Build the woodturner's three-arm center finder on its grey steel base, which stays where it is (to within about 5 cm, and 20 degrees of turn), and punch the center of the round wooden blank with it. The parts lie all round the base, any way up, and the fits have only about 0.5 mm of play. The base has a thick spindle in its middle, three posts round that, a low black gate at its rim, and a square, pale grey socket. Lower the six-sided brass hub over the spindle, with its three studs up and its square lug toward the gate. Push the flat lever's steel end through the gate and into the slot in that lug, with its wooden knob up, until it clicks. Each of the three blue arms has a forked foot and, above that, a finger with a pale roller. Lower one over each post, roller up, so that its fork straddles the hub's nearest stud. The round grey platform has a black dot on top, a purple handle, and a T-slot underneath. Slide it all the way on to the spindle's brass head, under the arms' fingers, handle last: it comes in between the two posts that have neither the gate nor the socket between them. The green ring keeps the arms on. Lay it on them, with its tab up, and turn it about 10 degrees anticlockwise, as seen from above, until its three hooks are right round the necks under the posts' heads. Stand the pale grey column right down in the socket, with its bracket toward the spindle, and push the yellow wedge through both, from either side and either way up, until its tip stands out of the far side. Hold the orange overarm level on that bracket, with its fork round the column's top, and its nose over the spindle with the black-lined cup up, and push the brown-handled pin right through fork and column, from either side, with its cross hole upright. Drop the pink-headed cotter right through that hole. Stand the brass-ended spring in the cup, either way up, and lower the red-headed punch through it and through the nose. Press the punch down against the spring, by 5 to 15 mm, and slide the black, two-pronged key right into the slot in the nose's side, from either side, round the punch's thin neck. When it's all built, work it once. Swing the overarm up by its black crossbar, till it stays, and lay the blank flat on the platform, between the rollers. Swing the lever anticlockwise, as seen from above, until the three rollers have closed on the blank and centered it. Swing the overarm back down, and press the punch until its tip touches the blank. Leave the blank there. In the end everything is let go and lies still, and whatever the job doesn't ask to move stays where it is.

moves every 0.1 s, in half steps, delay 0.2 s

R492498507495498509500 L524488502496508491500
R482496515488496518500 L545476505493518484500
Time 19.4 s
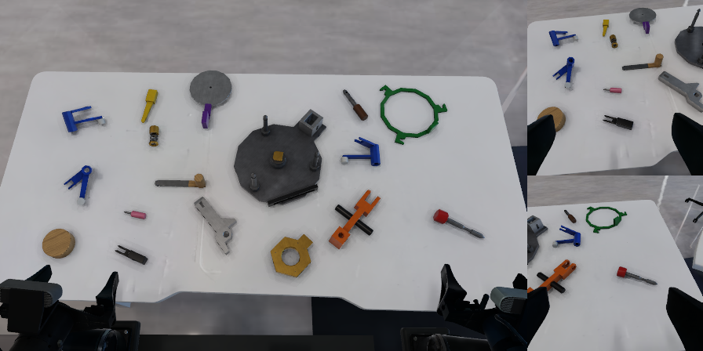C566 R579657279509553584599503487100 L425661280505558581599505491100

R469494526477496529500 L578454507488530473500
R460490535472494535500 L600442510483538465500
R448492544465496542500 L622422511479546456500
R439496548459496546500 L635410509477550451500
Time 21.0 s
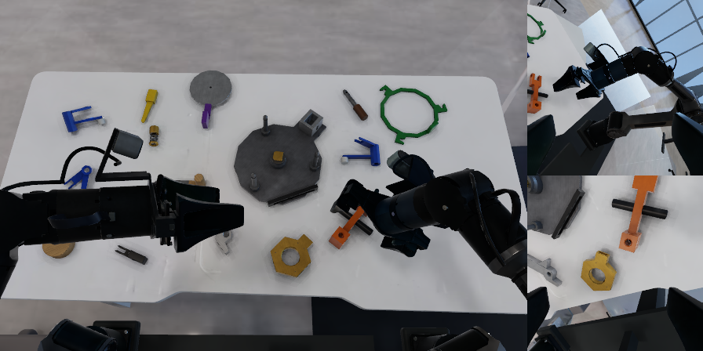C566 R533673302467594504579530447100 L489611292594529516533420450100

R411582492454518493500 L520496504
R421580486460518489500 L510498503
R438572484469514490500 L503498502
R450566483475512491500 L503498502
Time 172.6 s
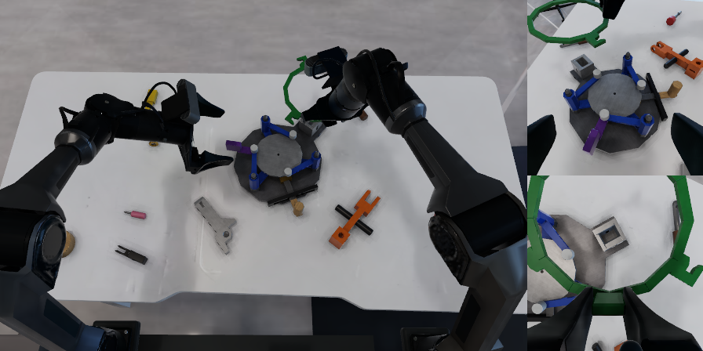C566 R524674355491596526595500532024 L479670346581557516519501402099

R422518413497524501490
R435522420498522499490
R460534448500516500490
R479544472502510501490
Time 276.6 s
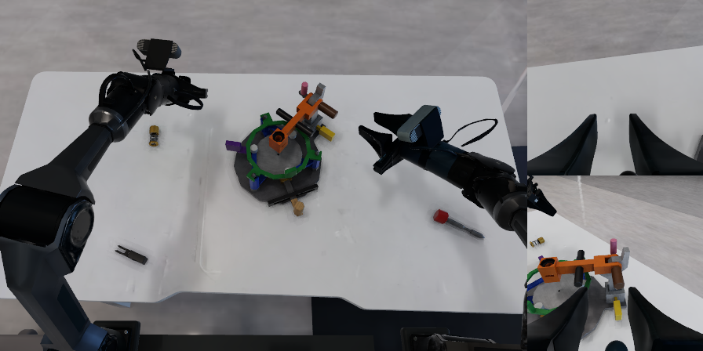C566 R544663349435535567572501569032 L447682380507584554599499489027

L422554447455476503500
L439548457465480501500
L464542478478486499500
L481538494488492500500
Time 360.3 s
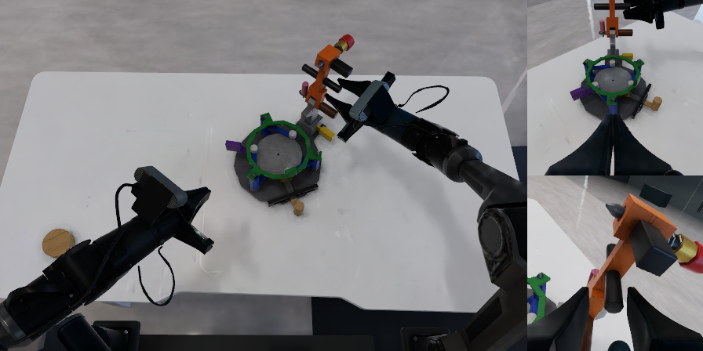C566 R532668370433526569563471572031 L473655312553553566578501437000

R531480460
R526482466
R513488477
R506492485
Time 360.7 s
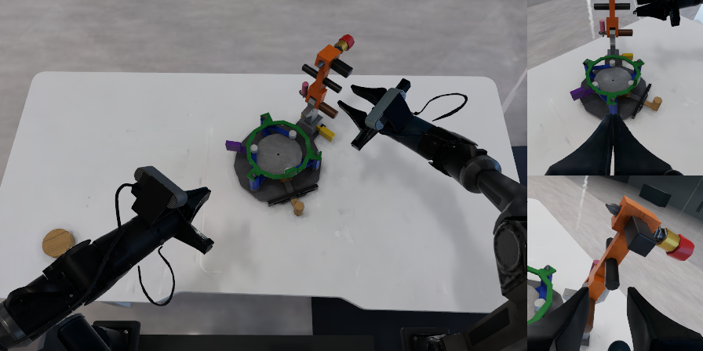C566 R537665365433525569563470572031 L473655312553553566578501437000

R501494489
R500494491
R499494493
R499494493
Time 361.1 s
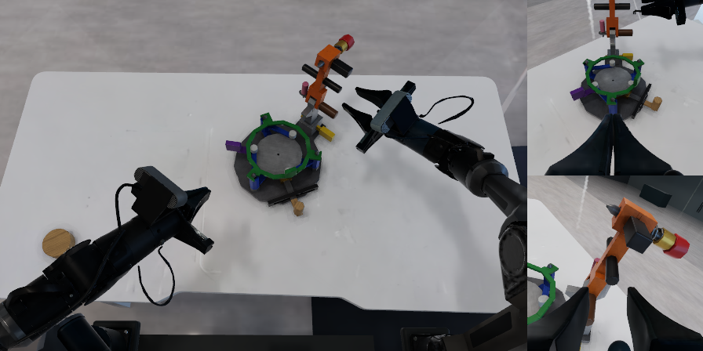C566 R538665364432525569563470572031 L473655312553553566578501437000

R498496495
R499498497
hold
hold
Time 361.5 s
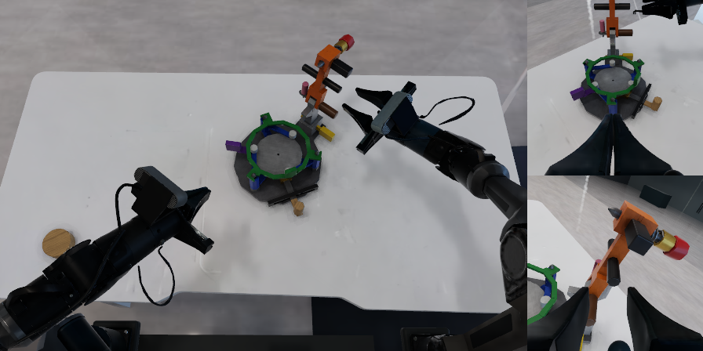C566 R538664363432525569563471572031 L473655312553553566578501437000

hold
R512492486 L487518511499500513540
R523486471 L472536521499498527540
R504466463501512498500 L450560532496498548540
R479450463500520496500 L433576538493496562540
R463442447497530496500 L406588542487500577540
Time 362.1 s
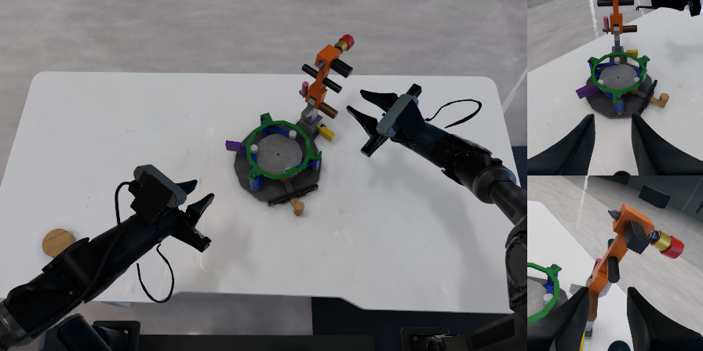C566 R540661359433524570564470571031 L470658314547558566578508437045

R459440434491536500500 L390590542482502586525
R469458407480536503500 L373590530474506588509
R480476388472534505500 L365584521468506587500
R491504376464526507500 L356576507458510584500
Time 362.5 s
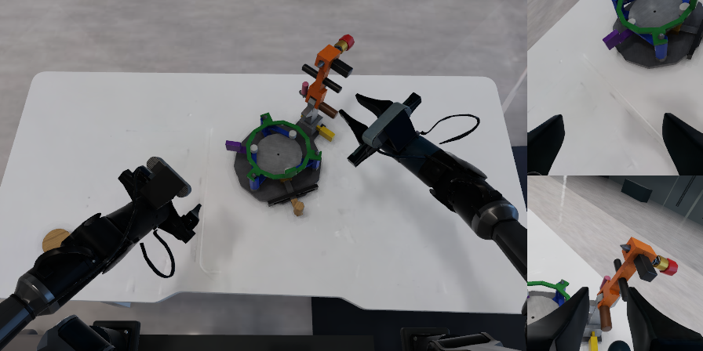C566 R532649348445525580574471560031 L453675320516580558567535435085

R498524371459520507500 L352568498453512581500
R502536382459512507500 L349558483445514575500
R505542393461506504500 L349550471439514569500
R505542409464502503500 L355538461434512562500
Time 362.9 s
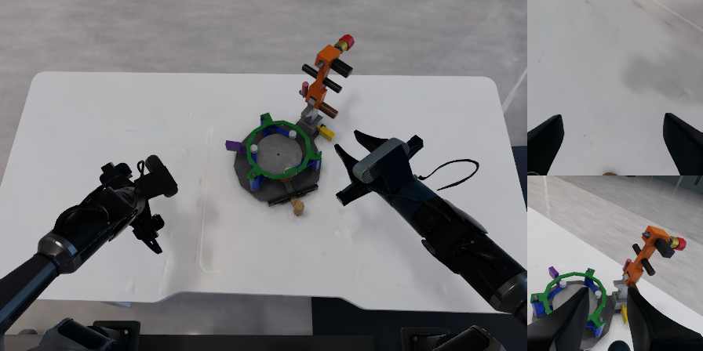C566 R531649326453537580582485556031 L430688320480591536545542421085

R503540420468498500500 L363528454432512556500
R502536435475498500500 L380518449435510546500
R502532446480496496500 L393510450438510537500
R502522467486498497500 L412508456449508526500
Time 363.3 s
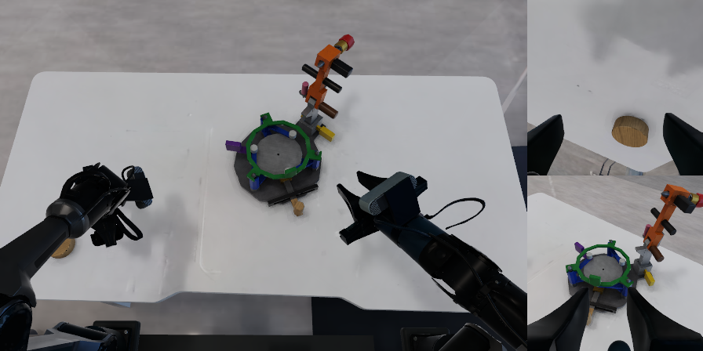C566 R531654313452548573583498556031 L408695314454589506529521407085

R503514483493498496500 L426510464458506522500
R500508491 L446516474473504515500
R500506496 L460520482486502508500
R499506497 L475514488493502505500
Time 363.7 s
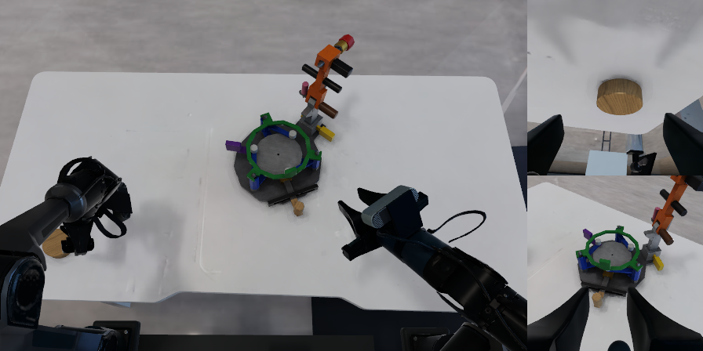C566 R532656309451552570582501557031 L396697308444582488525502403085

R499506497 L486508492494502503500
R499506497 L491502495
R499504497 L492502493
L494500494
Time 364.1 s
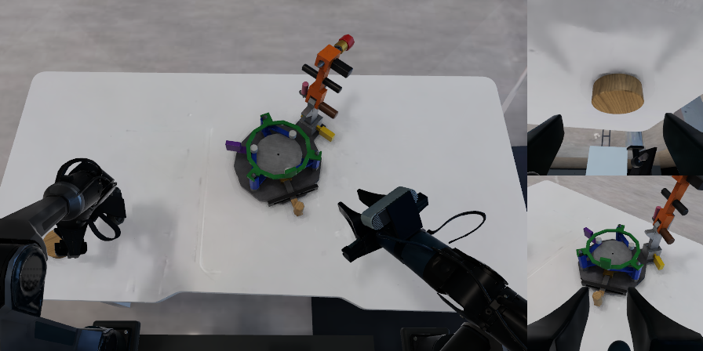C566 R531656308451552570582500557031 L394699307443581486524501403085

L494500494
L496500495
L496500495
L496498495
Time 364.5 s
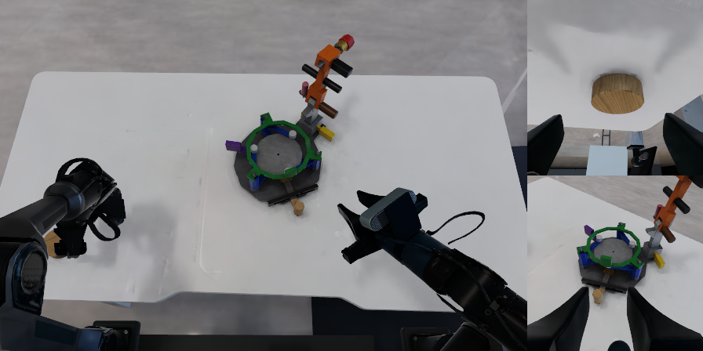C566 R531657308451553570582499558031 L393699307443581486524500403085

L498498495
L498498495
L499500497
hold
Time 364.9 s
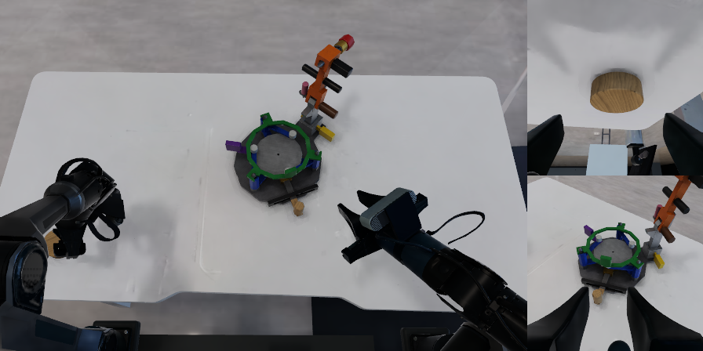C566 R531657308452553570582499557031 L393699307442580485524499403085

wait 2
L490510497502498501500
L481522494
L474534493
L472542496
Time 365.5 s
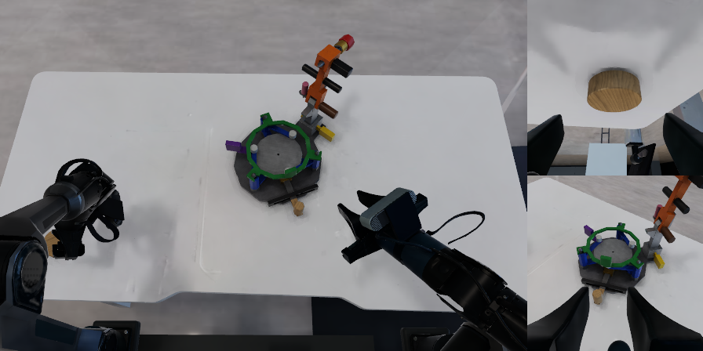C566 R531657308452553570582499557031 L391700305442580484525498403085

L475540500
L478536502
L485528503
L489524503
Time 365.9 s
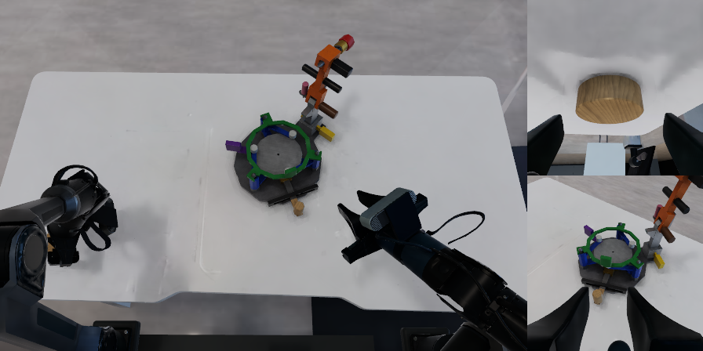C566 R531657308452553570582499557031 L387706304441579484525498403085

L493518505
L497514505
L500510504
L503506504
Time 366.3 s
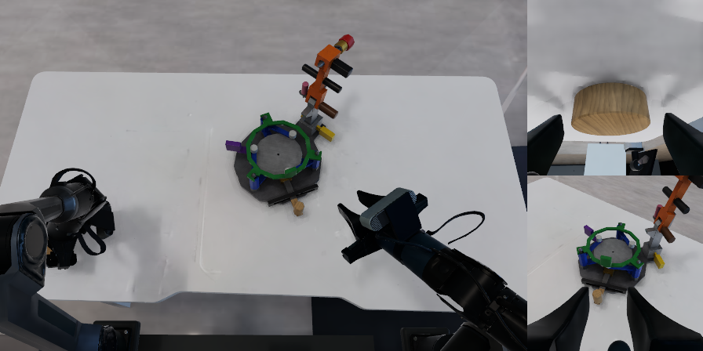C566 R531657308452553570582499557031 L385709304441579484525499403085

L503504504
L503504504
L503504504
L503504504
hold
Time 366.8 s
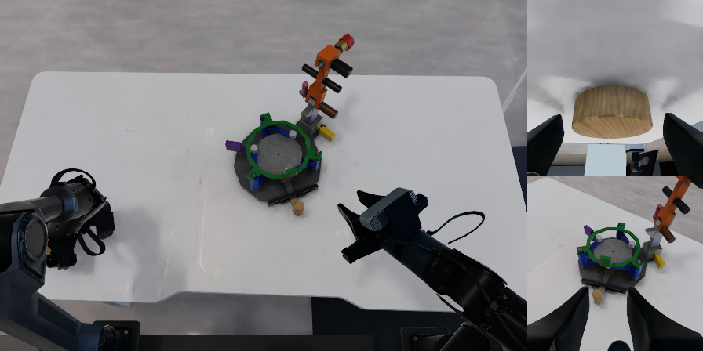C566 R531657308452553570582499557031 L385710304442580485524499403085

hold
hold
hold
L500500500500500500460
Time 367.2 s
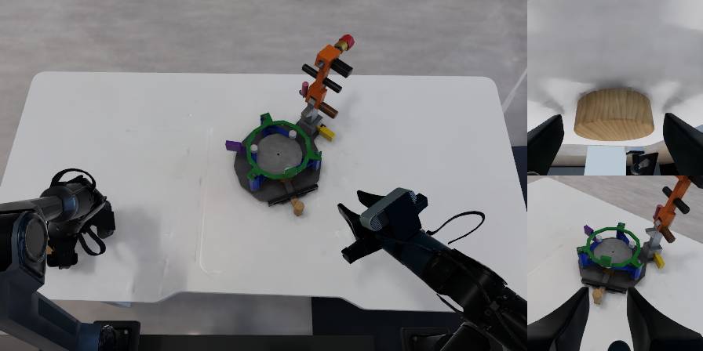C566 R531657308452553570582499557031 L385710304442580485525500403085

L500500500500500500460
L500500500500500500460
L500500500500500500460
L500500500500500500460
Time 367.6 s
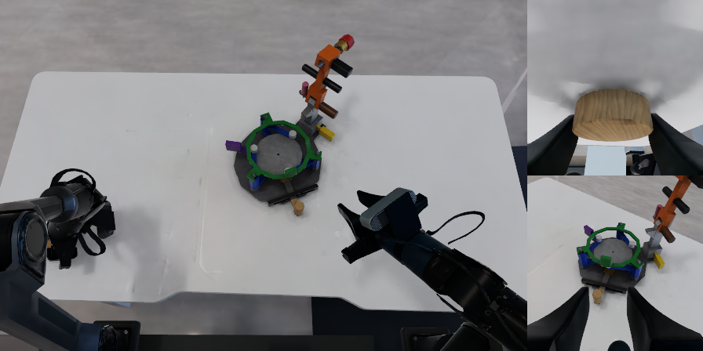C566 R531657308452553570582499557031 L385710304442580485525500403060

L500500500500500500460
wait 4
L500476500
L498454499
L508438514512488500490
